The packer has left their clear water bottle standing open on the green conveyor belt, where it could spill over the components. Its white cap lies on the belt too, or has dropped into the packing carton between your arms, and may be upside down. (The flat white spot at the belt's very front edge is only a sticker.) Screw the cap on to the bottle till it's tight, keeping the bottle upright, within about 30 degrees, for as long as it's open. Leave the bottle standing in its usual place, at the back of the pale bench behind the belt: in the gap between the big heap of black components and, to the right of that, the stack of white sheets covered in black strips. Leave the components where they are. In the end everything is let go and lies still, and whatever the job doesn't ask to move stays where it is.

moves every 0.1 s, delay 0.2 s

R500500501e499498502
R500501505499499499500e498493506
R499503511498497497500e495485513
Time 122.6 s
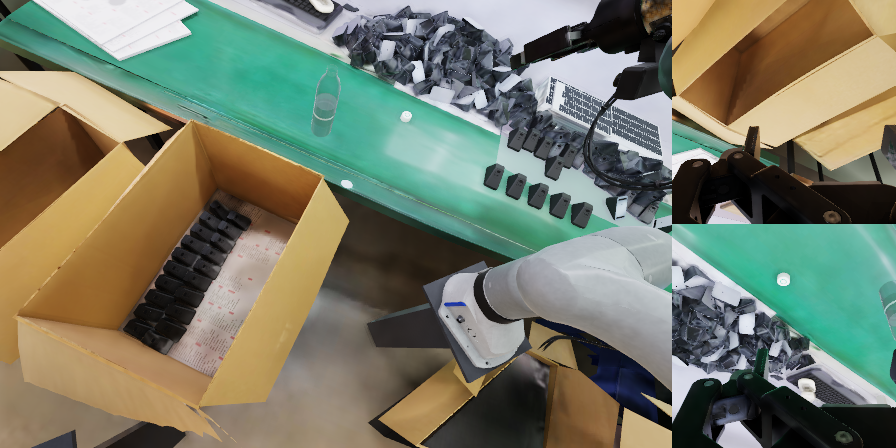C566 R598580364485587547407504463088e636538218 L350583264482589543407499464088e417539130

R498505518497496496500e491476522
R498506524497495495500e488471529
R498509528496494494500e485469535
R497513532495493493500e483467542
R495518537494492493500e481467550
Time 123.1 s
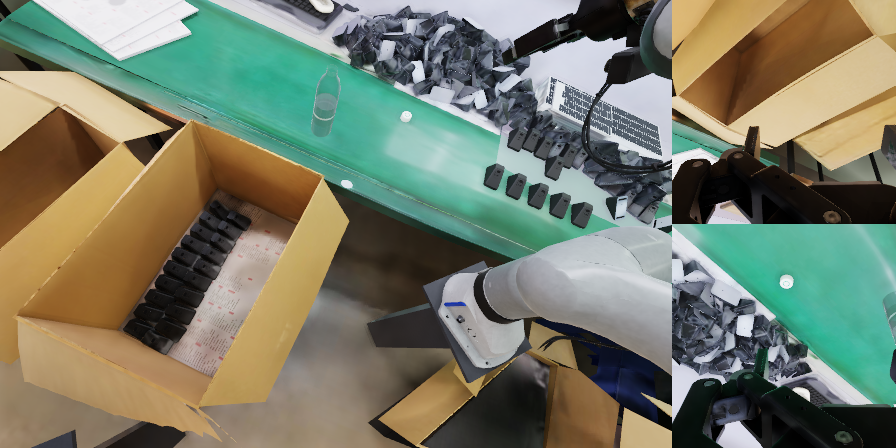C566 R597583372488590542411509455088e632528230 L350583264482589543407499464088e417539130

R494522540494491493500e480470556
R495528541494490493500e479474561
R494534542493490494500e479479565
R493541543492489494500e479485569
R493547543492488494500e480491573
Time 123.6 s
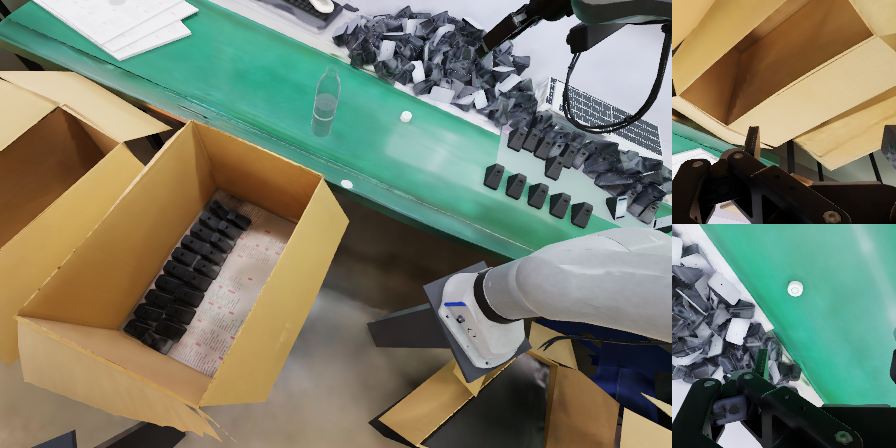C566 R595597392494595529422514439088e623515258 L350583264482589543407499464088e417539130

R494552541493489495500e481499572
R495556536493489496500e483505568
R495558532492489497500e484511566
R494560528492489497500e486517563
R496559524493490498500e488520558
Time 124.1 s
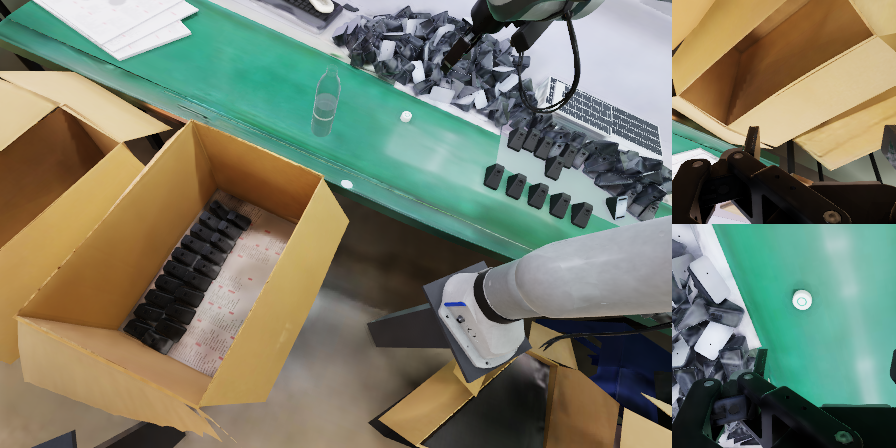C566 R592622409498599516437511423088e614513289 L350583264482589543407499464088e417539130

R497557518494491499500e490522550
R498552514495492499500e492522542
R498545510496493499500e494521536
R498537507496494500500e496518528
R499527505497496500500e498514520
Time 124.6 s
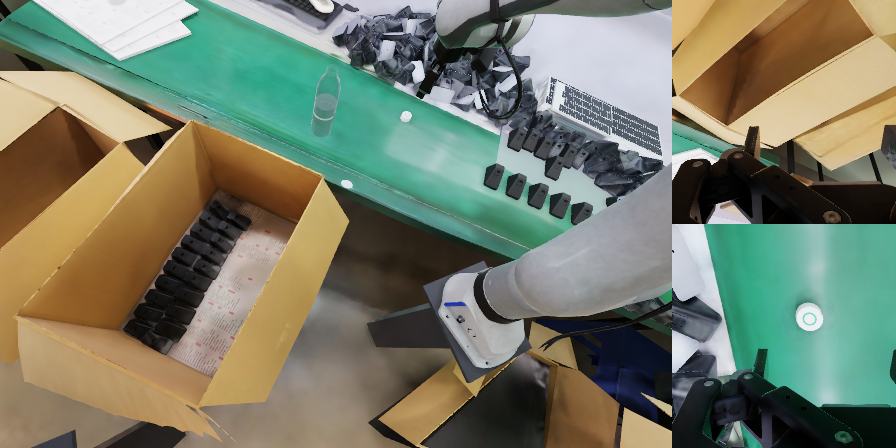C566 R590652418500600504451503413088e609523316 L350583264482589543407499464088e417539130

R500515504e499509511
R500504501e500503503
R500499500
hold
hold
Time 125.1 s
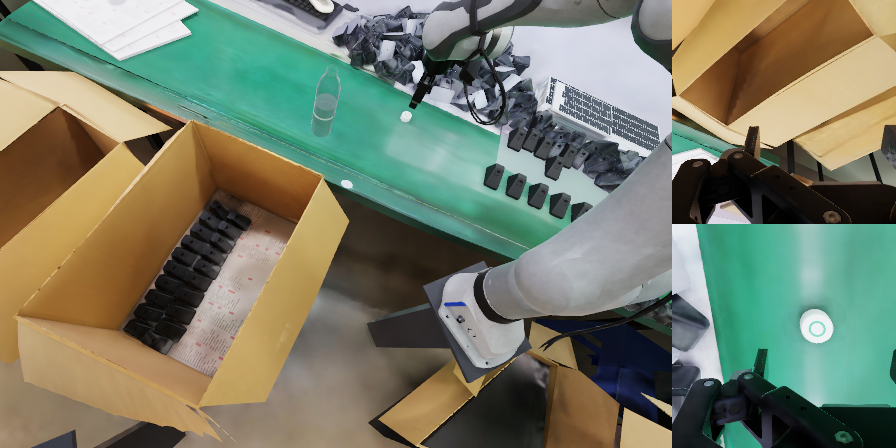C566 R590662420500600500456500410088e607529324 L350583264482589543407499464088e417539130

hold
R500508499499499500464
R500514499499499500464
R500524501500500500468
R500525503501500500478
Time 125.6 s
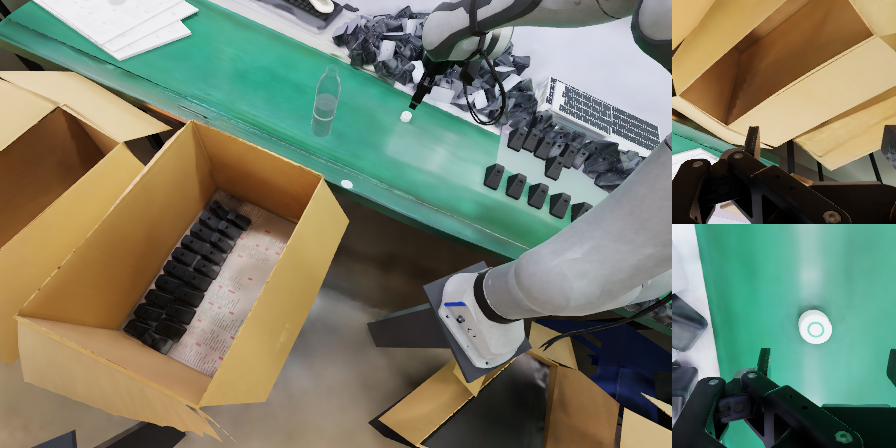C566 R590663420500600499456500410079e607529325 L350583264482589543407499464088e417539130

R499523501500500500488
R499517501
R500513502
R500511502
R500510501
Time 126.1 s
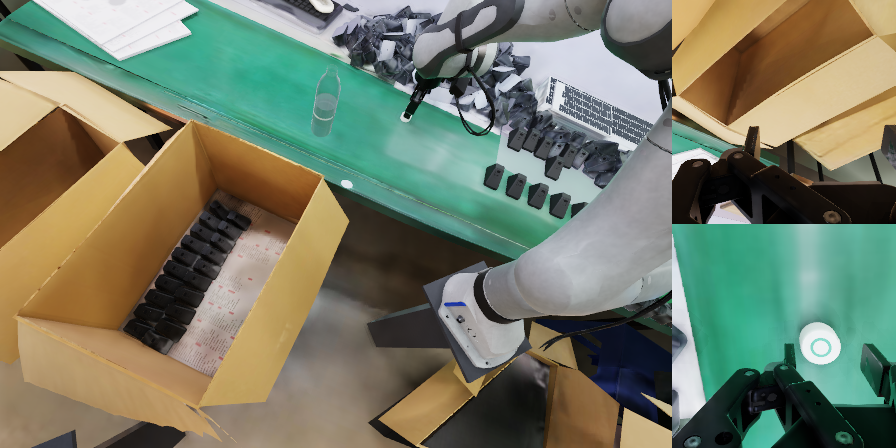C566 R590674420500600499457499410052e606534330 L350583264482589543407499464088e417539130

R500508501
R500505501
R500506501
R500506502
R500508501
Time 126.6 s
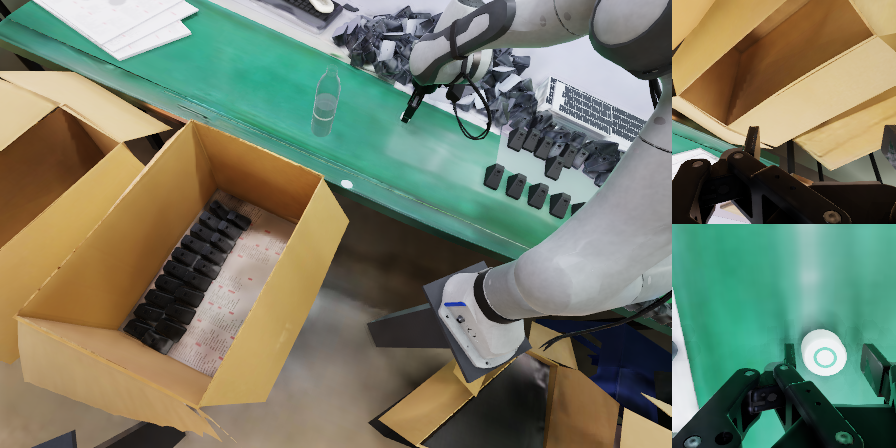C566 R590678420500600499456499410052e606536333 L350583264482589543407499464088e417539130

R500505501
hold
hold
hold
hold
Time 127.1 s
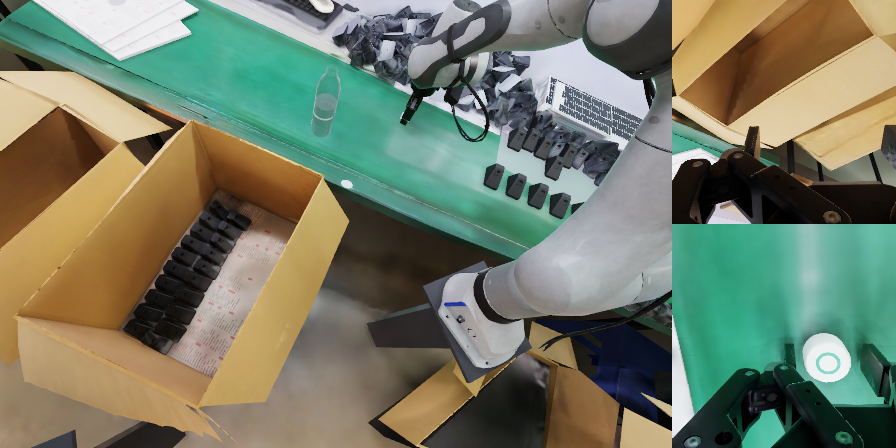C566 R590681420500600499456499410052e606538334 L350583264482589543407499464088e417539130

R500499501500500500460
R500499501500500500460
R500500500500500500460
R500501499500500500461
R500501499500500500467
R500500499500500500467
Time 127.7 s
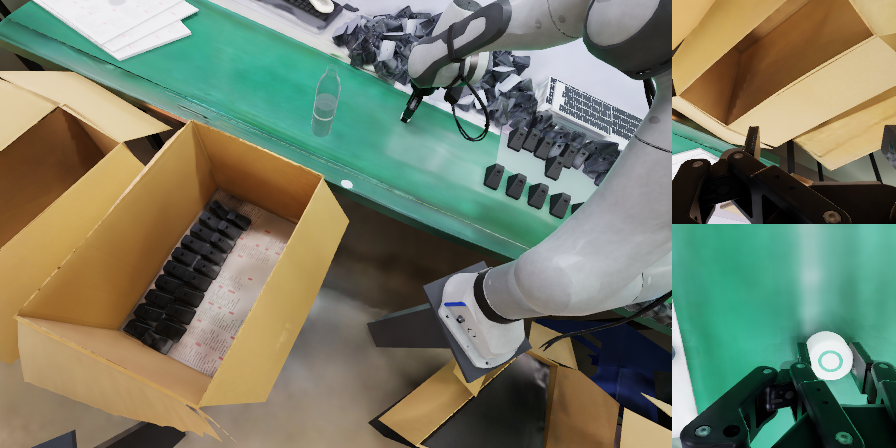C566 R590680420500600500456500410033e606538334 L350583264482589543407499464088e417539130

R500500499500500500467
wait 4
R500496500 L506500503499499500464
R500492500 L513499506499499499464
R499484499 L525499511498497498468
R497480498 L531499514497496498478
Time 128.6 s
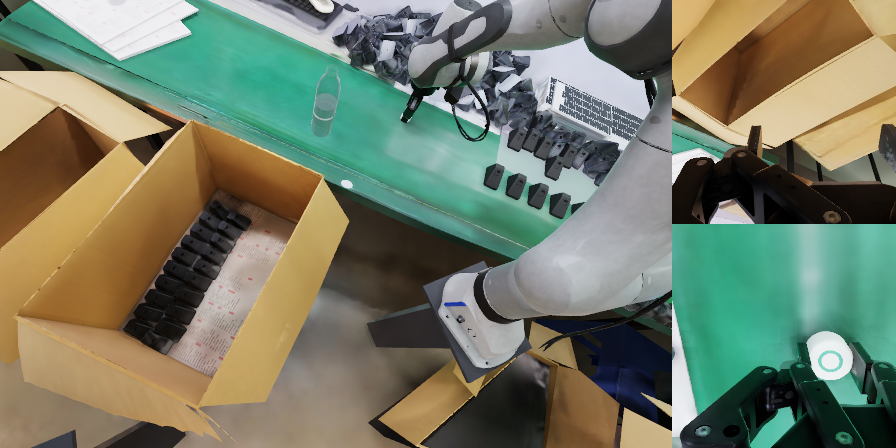C566 R590679420500600500456500410033e606536333 L353583265482589542407499463075e417539130

R497482498 L528499512497497499488
R494482497 L527498512497497498500
R491481496 L528498512498497497500
R489477496 L532499515497497498500
R487477494 L531499515497496498500
